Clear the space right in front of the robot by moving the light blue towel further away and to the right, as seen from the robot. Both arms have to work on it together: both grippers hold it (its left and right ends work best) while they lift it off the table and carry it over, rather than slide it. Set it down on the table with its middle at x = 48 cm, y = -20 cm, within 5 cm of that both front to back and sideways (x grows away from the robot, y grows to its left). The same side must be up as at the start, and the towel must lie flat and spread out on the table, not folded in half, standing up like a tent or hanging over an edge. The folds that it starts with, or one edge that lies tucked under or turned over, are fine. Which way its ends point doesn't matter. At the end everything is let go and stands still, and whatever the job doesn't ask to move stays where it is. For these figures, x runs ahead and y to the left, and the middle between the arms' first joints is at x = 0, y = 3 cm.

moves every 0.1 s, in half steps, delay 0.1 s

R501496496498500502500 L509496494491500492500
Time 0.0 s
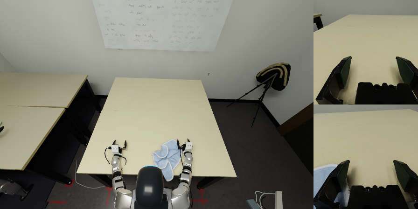C547 R564746379492513599600503508082e553721296 L429745373500507600600498500082e446731286

R500490492493500505500 L519490487484500487500
R496480489491500506500 L533482478476500479500
R494472491490500508500 L544478474472500474500
R494472487488500508493 L554480466469500471493
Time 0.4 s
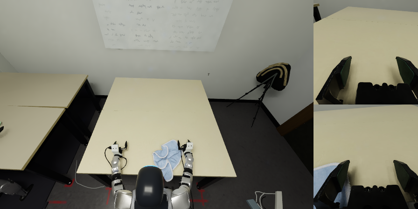C547 R564746377492518598600506507082e554724291 L432744370500517598600490502082e446733281

R495476483486502509493 L556480462467500471493
R498474479486502509493 L559482457467500471493
R498478477486502509500 L563486451467500471500
R503478474486502509495 L570490446467502471494
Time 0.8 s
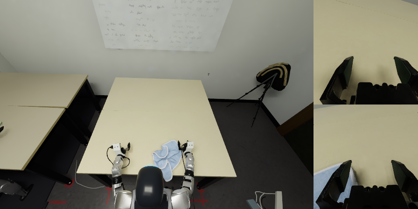C547 R563743373491526596599512506073e556726285 L442741364503535593596474506074e448735279

R504480470486504509500 L574490443467502471500
R504482468484504509494 L578492436465502473494
R503484466484504509500 L583496431464502475500
R505486462482504511494 L582500424463504479494
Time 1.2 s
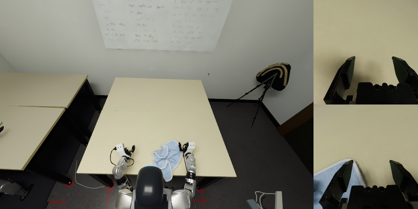C547 R563741368491535593598517503067e558726282 L455738355510551585590459515067e457736283

R504490460482504511500 L595498423469508473500
R506490458482504511494 L613492424472510468494e450510443
R504494458481504513495 L614496420467506469495e398496439
R507496456479504512493 L621496424469506469493
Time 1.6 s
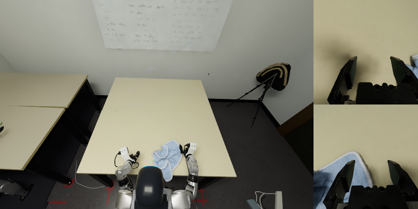C547 R562739362489545589597524500059e559726280 L467738342515565575585452524060e457736281

R507500456479504512495 L630500422469506463495
R507504454477504512493 L617506421470502468493
R505506454477504514495 L603514420472500476495
R504508460477504512494 L589518430478496479494
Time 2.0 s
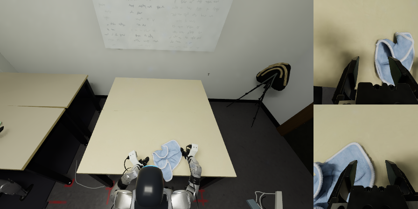C547 R562740355487555582595531495051e560726279 L488736330530571564577443527052e444730283

R502506468482504511500 L569526438479498482500e503408621
R504506480489504506500 L535526456483494493500e518412603
R504502489495502503500 L509522473488492498500
R505498497e510496492 L493524484489490502500e502490509
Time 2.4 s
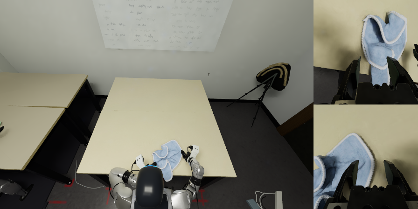C547 R562741350485562577593535490046e559726280 L500736322537573558573439530047e442715303

R502498498e510496492 L495512493496492501500e494516487
Le493522482
R502502498 L503494505e493522482
R505502497 L503492505e493520482
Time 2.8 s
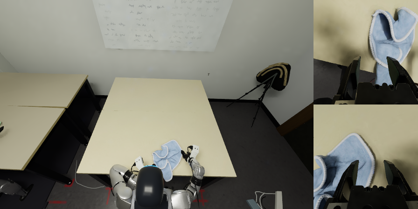C547 R562740350484562577593536490046e560725280 L499739320535576555573441534047e444712306

R505502497 L501494504e491520482
R504500499 L502496502e491520482
Le491520482
Le491520482
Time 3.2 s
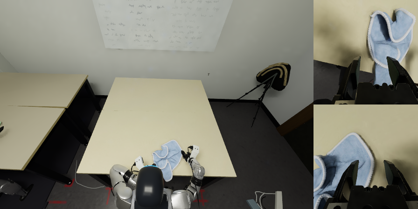C547 R562741349484562577593536490046e561725279 L499739320536575556572440534047e444712306

Le491520482
Le491520482
R498514502500498500500 L509516504500494498500
R495530503502496502500 L519530508503488496500
R492544509502492500500 L520544510503484496500
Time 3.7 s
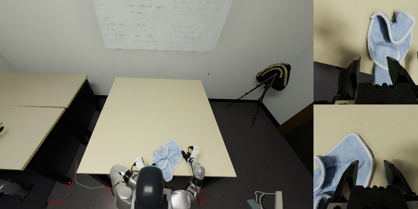C547 R562742349484562577593536490046e561725278 L500740321536574557571439535047e445713305

R492542511502492500500 L515544515504484499500
R492536511502494498500 L512538513504486499500
R492530509 L510530512504492501500
R495526507 L508526510
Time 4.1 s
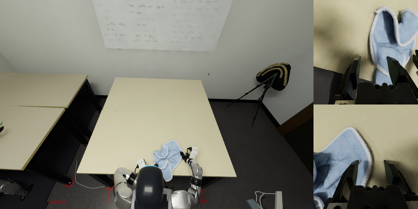C547 R561748351481561577593537493046e561726276 L504746322533573560567437540047e450720303

R495520505 L507522505
R494518501498500500495 L504520499496502501494
R493518496496500501495 L501516496496502501494
R489520494494498501484 L503518494496502501484
